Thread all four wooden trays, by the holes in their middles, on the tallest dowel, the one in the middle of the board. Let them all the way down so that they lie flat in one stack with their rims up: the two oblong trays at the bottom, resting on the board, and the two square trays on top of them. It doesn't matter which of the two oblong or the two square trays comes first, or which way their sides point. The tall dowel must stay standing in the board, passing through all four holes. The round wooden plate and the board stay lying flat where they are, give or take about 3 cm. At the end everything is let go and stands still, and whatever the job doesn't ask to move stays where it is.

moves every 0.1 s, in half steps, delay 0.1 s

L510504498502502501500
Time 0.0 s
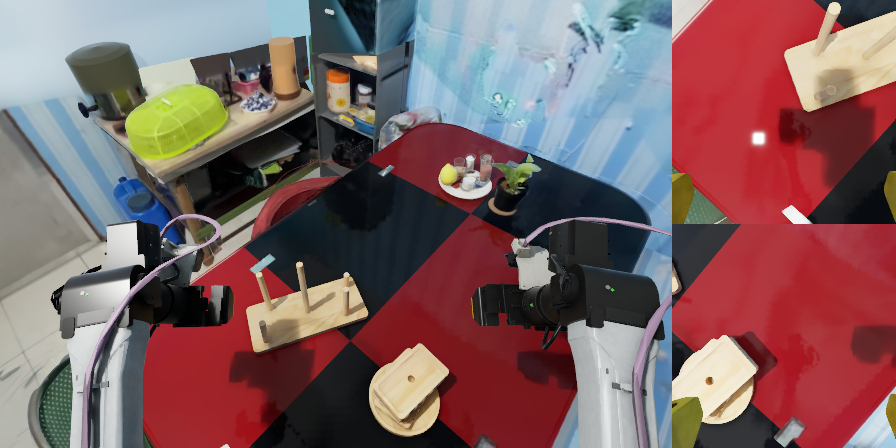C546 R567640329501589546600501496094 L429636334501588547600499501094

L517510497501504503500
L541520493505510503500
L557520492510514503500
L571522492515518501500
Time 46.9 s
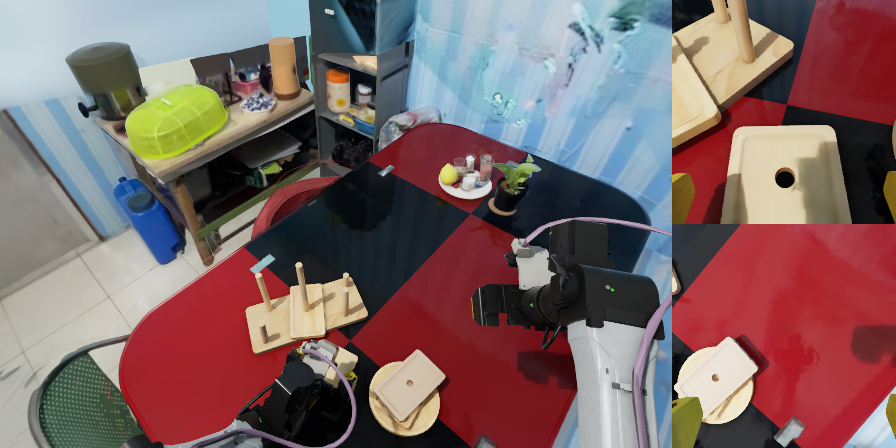C546 R567640329501589546600501495094 L488694332546550574586498448094

L589494450486534515500
L578512454485528517500
L578520458485526517500
L581516462488524516500
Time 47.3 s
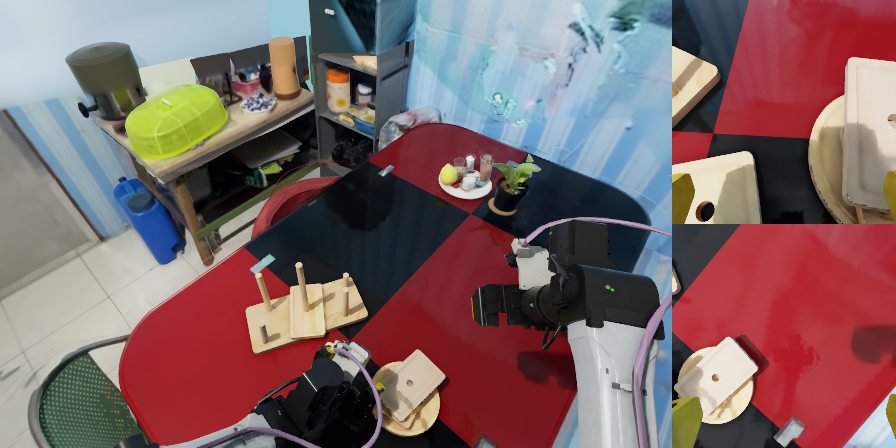C546 R567640329501589546600501495094 L503690326556555562575498434094

L579510467489522513500
L554508477494514508500
L543508481495510506500
L538510481495510506500
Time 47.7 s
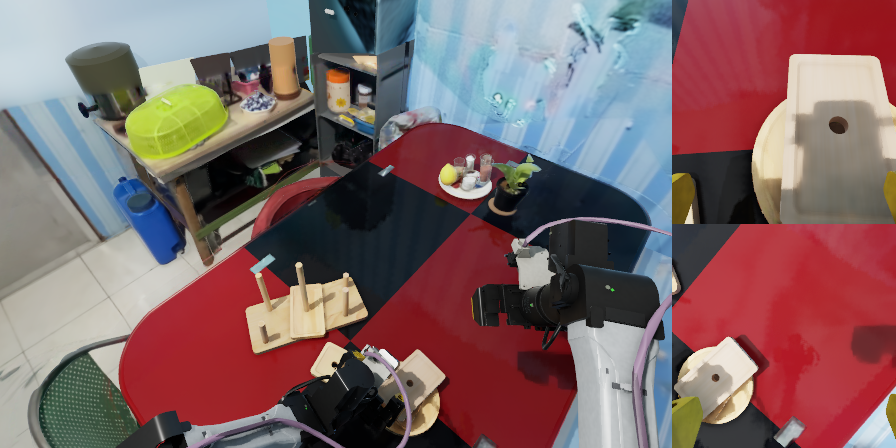C546 R567640329501589546600501495094 L514692322559560554568499427094

L544508479496512505500
L540504482496510503500
L532506485497508501500
L529508487498506499500
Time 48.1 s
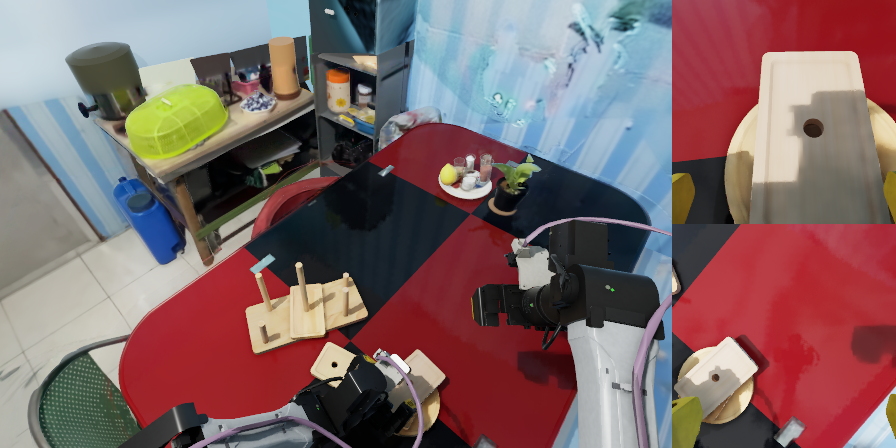C546 R567640329501589546600501495094 L519694319560563550564499423094

L525506490499506497500
L521504493
L519500494500504496500
L517502493
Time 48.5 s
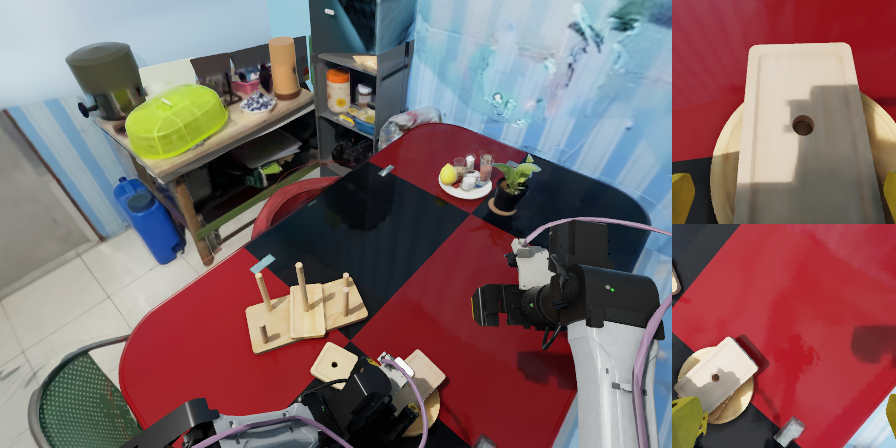C546 R567640329501589546600501495094 L520696319560564549563500423094

L514506489498504499500
L512508488
L512510488497504501500
L512508490
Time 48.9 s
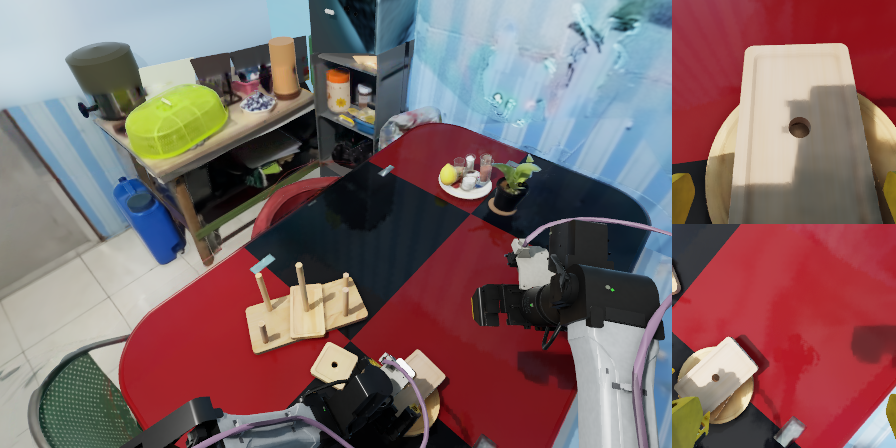C546 R567640329501589546600501495094 L521696318560564548563500422094

L512506490
L511502492
L511500492
L511500492
L511500492
L510500494
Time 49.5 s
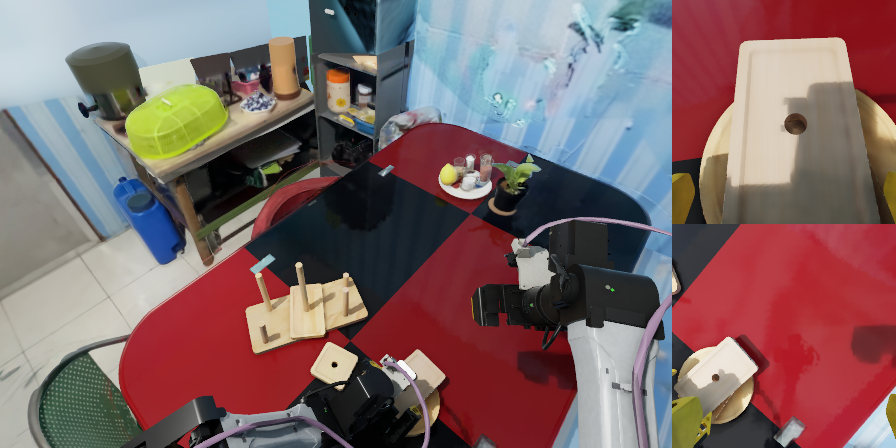C546 R567640329501589546600501495094 L521697317560564547562499422094

L507498499
L506496501
L505494503
L504494502
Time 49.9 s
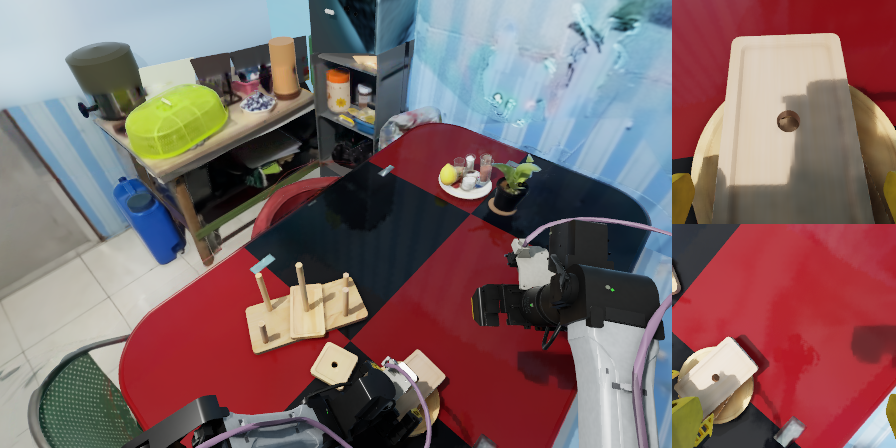C546 R567640329501589546600501495094 L522698317560565547562499421094

L504496502
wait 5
L501506498499500502500
L502510496498500504500
L500514496
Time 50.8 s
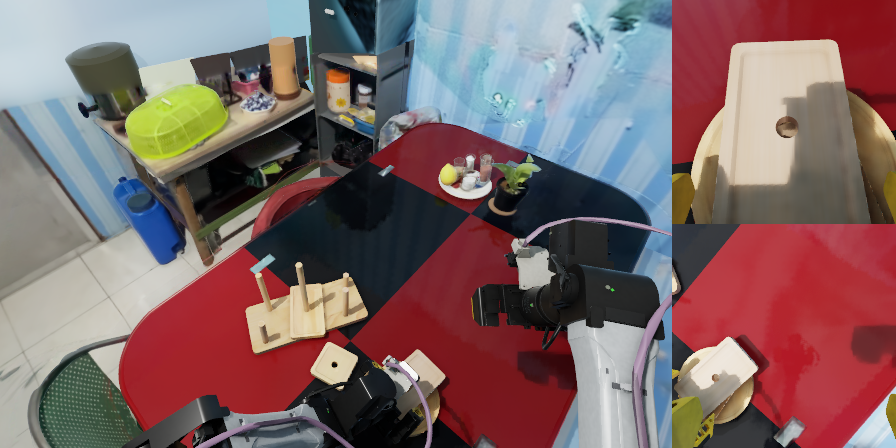C546 R567640329501589546600501495094 L522698317561564547562499421094

L497514496497500505500
L496510498
L496506500
L496506500
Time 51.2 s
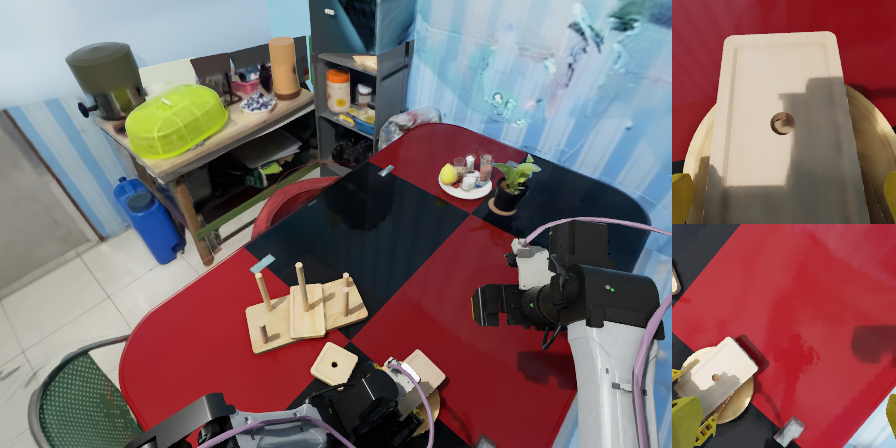C546 R567640329501589546600501495094 L523699317560565546561499421094

L494506499
L494506499
L494506499
L494506499
L494506499
L496506500
L496504500
hold
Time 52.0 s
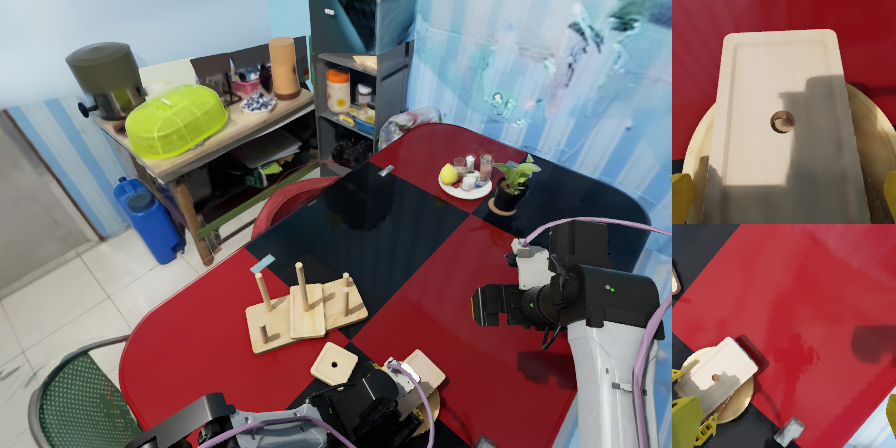C546 R567640329501589546600501495094 L522699316560566546561499421094

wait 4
L500504500
L497508501
L497512501499500502500
L496514500
